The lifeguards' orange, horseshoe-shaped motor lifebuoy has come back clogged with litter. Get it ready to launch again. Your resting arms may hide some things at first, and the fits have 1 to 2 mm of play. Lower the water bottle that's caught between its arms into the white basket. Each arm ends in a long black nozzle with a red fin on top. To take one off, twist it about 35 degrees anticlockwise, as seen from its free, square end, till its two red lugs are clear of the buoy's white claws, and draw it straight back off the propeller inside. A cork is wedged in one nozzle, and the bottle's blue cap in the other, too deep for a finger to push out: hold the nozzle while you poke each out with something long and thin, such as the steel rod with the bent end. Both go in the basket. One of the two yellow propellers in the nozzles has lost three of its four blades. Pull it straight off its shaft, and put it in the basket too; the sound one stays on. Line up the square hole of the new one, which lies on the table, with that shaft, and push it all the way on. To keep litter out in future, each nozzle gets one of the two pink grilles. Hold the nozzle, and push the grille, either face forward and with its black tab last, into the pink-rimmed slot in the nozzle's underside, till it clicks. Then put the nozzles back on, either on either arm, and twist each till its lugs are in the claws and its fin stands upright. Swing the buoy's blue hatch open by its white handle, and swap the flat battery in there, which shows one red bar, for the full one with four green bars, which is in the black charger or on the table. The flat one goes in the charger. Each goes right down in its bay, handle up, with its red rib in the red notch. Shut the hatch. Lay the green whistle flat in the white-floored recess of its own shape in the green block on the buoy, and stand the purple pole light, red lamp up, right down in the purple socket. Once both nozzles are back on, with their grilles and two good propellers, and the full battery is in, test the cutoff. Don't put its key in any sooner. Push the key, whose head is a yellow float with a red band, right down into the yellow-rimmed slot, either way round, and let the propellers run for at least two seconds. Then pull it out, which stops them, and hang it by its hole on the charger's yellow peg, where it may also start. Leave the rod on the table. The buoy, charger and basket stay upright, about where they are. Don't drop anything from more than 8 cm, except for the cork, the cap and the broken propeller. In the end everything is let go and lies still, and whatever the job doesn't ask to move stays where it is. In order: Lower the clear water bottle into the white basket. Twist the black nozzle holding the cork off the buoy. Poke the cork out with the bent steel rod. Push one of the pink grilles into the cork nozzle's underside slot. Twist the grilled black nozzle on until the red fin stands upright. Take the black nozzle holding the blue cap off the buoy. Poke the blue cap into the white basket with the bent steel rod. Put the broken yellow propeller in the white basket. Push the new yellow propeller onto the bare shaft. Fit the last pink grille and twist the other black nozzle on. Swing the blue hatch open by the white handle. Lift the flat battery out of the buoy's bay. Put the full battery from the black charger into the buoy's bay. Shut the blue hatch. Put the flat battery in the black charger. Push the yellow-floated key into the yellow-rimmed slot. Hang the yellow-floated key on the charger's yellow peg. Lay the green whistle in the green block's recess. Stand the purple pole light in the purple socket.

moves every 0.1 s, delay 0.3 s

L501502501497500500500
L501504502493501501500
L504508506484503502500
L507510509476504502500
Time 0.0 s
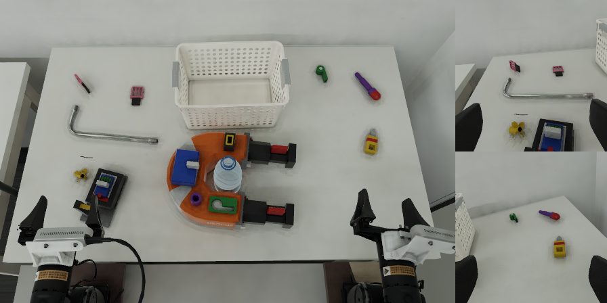C568 R580674298508520598597522487089 L424674295494518598600508505089

L517499514472510504500
L526489518471516505500
L538483524474523506467
L547482526476528505467
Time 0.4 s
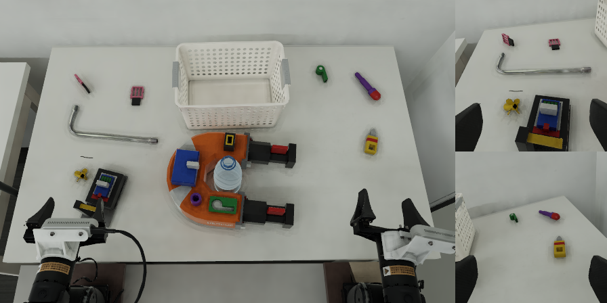C568 R580674298508520598597522487089 L427681297500547589599510495089

L560482528481534503481
L568482528484537500500
L576482525489539498500
L581481522492540496500
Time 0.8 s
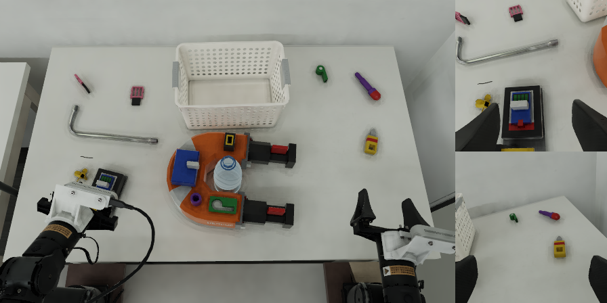C568 R580674298508520598597522487089 L439678303517568571594511467056

L585482517496539494500
L587482512498539492500
L584482505500536490500
L580481500501534489500
